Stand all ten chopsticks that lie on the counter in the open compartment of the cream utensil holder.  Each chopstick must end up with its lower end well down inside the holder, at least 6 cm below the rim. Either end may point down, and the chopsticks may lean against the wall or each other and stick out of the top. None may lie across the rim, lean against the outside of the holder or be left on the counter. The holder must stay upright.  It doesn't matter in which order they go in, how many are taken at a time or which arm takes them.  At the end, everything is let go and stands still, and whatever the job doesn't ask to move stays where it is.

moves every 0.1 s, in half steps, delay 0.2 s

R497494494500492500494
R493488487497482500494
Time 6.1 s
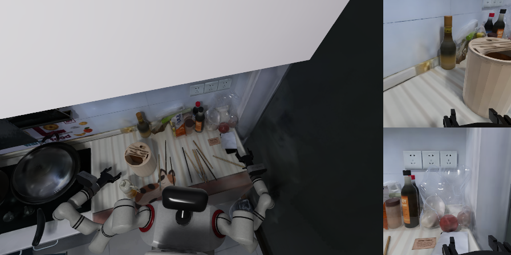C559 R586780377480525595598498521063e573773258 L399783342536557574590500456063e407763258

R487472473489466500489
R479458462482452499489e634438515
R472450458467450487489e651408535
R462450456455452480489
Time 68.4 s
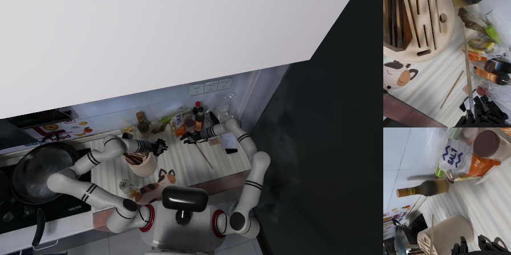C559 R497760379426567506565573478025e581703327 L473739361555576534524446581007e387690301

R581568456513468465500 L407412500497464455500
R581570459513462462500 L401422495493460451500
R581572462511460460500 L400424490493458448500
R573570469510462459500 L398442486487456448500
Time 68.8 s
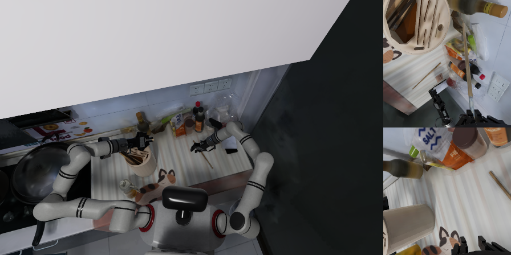C559 R513774369444583497583556503025e583701325 L456718362568555549486444582007e379698280

R566566473508462460500 L398454483483454446500
R559560480508464463500 L404468480477456449500
R554558483507468465500 L409476478474456449500
R545552489506472469500 L422486473473458451500
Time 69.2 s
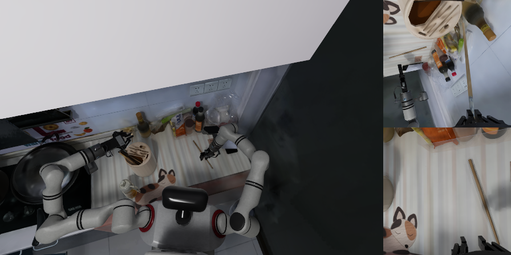C559 R530791362475597492590526534025e579700327 L433704359565532569437472572007e379712263

R540546489506474472500 L428490473473462453500
R531536491504482476500 L446492477477470463500
R521528493503488483500e487520507 L460496483483476472500
R513516499501492490500e499520504 L479498490490486484500
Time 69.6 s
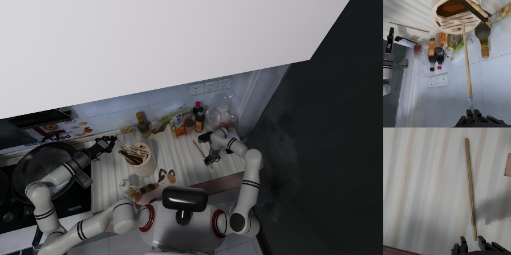C559 R538800360495600492587508549025e575701329 L420701355555527579417507556007e382715252

R510510496500496494500 L490500493496494493500
R504502499 L497498497
hold
hold
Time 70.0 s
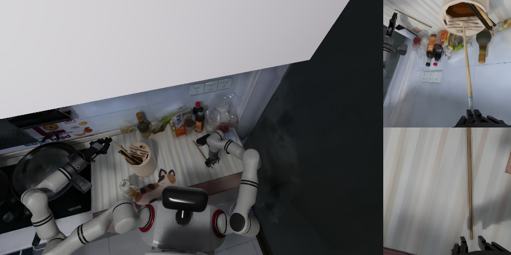C559 R540803359502600493585502553025e573704329 L415701353551526582414519547007e384714247

R503500503
R503500503
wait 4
R504506501 L504518499
R506510503 L507534499
R507522501 L511566500
R508528500 L517590500
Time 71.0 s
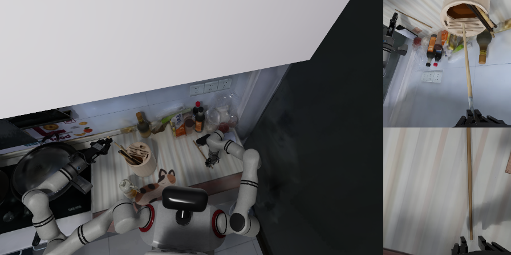C559 R540803360502600494585501553025e573704330 L416703353551526582414520547007e385717246

R508532500 L521608499
R507530501e507534501 L524612499
R503526497e506532500 L524610499
R501522493 L523604500
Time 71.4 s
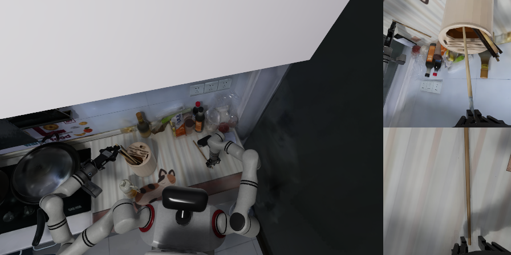C559 R542808361502600494585501553025e574707330 L420723352551527582414519547007e390730243

R499514496 L518582501
R497508497 L516566501e544558504
R499506499 L508542500e528538506
R500504497 L507520499
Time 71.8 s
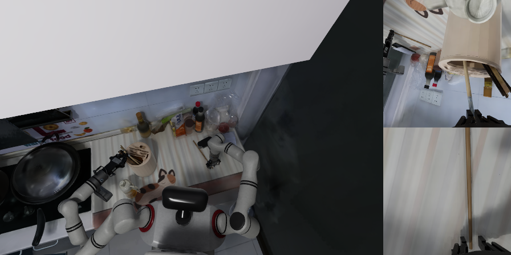C559 R543812360502600494585501553025e575711330 L424742352551526582414520547007e400745241

L504508501
L503504500
L503502500
hold
